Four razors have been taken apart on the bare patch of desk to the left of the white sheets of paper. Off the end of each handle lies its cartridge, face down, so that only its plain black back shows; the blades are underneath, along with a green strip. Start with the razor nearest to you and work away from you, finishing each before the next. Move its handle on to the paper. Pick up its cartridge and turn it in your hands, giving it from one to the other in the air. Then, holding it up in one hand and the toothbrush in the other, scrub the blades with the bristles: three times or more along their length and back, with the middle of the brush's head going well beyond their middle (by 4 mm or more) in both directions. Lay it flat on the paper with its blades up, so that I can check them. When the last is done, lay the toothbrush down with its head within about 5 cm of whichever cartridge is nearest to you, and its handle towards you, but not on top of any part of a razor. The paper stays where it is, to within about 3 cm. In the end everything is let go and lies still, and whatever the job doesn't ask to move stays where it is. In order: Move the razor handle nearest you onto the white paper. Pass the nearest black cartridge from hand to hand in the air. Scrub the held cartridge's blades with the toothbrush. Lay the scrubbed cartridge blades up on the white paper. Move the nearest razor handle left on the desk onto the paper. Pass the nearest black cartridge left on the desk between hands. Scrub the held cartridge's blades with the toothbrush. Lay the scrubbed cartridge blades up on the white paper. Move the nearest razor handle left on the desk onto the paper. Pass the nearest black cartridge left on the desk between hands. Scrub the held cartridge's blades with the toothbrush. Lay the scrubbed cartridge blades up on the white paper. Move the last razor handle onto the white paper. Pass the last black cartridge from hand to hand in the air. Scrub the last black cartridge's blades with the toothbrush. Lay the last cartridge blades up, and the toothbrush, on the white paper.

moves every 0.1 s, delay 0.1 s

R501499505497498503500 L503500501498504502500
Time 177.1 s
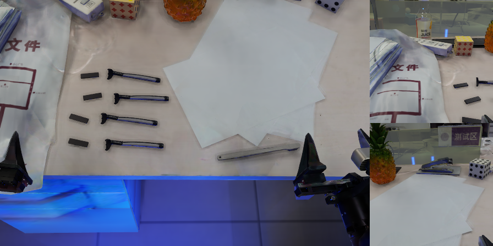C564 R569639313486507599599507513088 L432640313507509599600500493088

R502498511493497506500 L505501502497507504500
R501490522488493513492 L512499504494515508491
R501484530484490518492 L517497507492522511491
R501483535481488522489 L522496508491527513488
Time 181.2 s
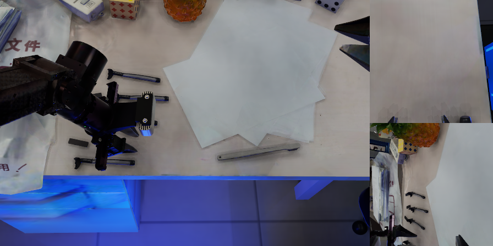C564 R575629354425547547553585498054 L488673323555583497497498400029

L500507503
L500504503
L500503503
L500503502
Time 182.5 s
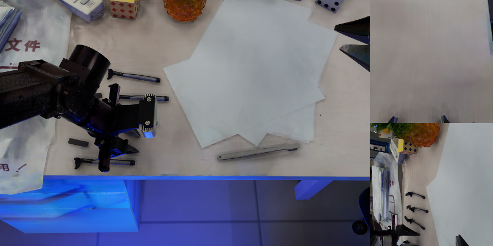C564 R575629354425547547553585498054 L488675323554584498497499400029

L482470496
L474473491
L469481484
L467486479
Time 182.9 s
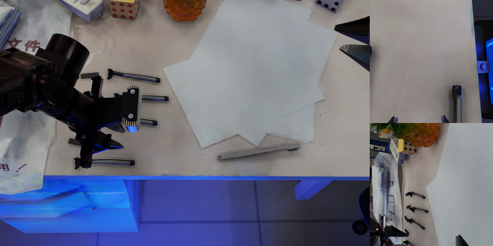C564 R575629354425547547553585498054 L480667321553584499499500400029

L468487479
L476489483
L484492487
L494494492
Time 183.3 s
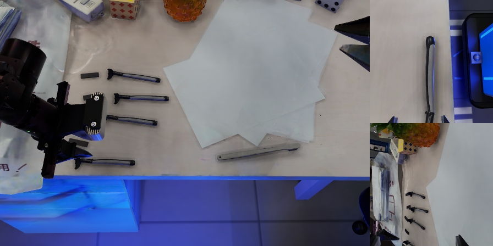C564 R575629354425547547553585498054 L468663316553585499499499400029

L500496495
L502496497
L502496498
L502496498
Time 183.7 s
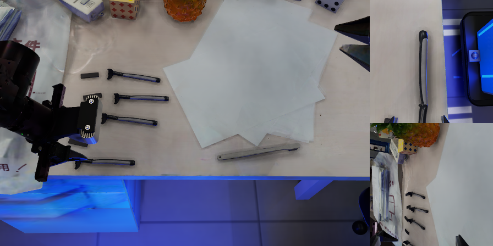C564 R575629354425547547553585498054 L466663314553585498498499400029

L503496498
L502497499
hold
hold
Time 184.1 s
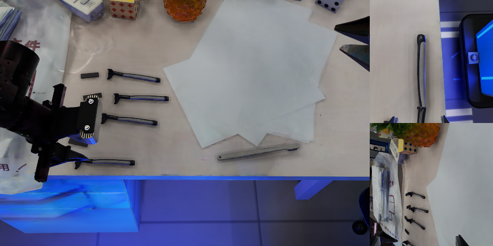C564 R575629354425547547553585498054 L467662314555584498497499400029

hold
hold
L508510500
L517521500500499501500
L518528500
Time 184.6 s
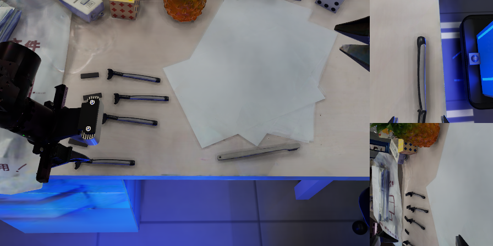C564 R575629354425547547553585498054 L469664314555583498497499400029

L514527502
L508522503501497501500
L505518503
L502513503
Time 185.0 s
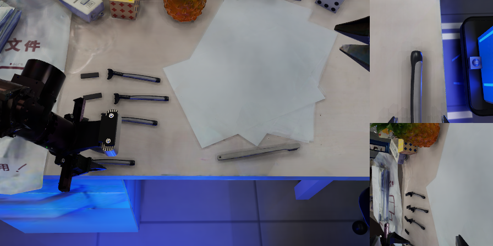C564 R575629354425547547553585498054 L474672313555583498498499400029

L500510502
L499506501
L499504501
L499504501
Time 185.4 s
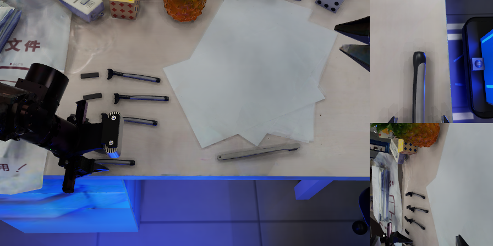C564 R575629354425547547553585498054 L475674314556583499498500400029

L499504500
L499503501
L499502500
hold
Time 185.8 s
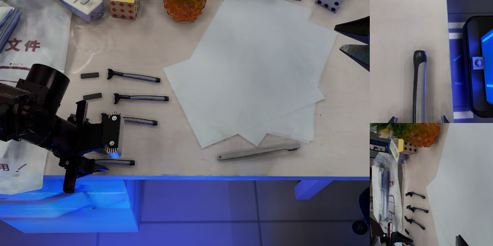C564 R575629354425547547553585498054 L474675314555584499499499400029

hold
hold
L500501500500500500471
L500501500500500500471
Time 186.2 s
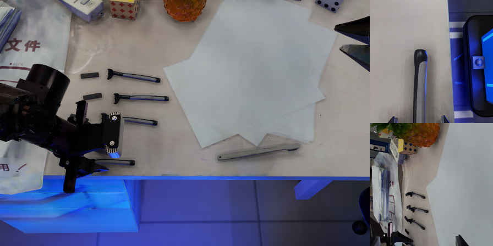C564 R575629354425547547553585498054 L474675314555584499499499400022

L499501500500500500485
L499501500500500501492
L499500500500500501492
L499501500500500501492
L500493501
L502485501
